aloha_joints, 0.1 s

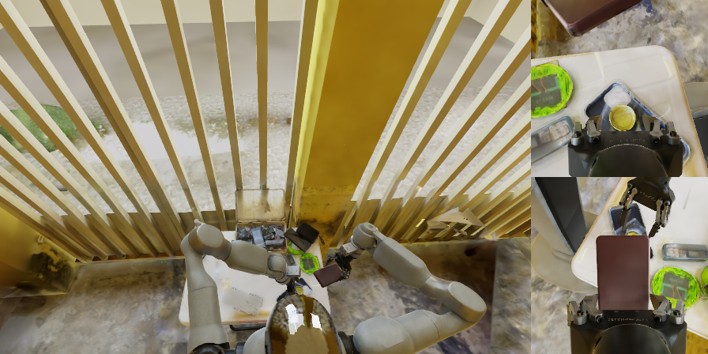R joints -11 19 -39 106 11 -6 -80, 334 -263 132, -16 37 -92, 93 36 -2, 79. L joints 151 78 -75 -103 -78 23 8, 305 -104 41, -8 -40 -91, -98 20 0, 64. Camera -52 56 1333, 65 -4 -76, -9 -100 -3
[2.629, 1.361, -1.312, -1.803, -1.364, 0.400, 0.133, 0.63, -0.192, 0.324, -0.674, 1.845, 0.186, -0.106, -1.393, 0.78]

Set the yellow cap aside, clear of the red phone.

[2.628, 1.364, -1.311, -1.803, -1.363, 0.402, 0.133, 0.63, -0.192, 0.324, -0.674, 1.845, 0.186, -0.106, -1.393, 0.38]
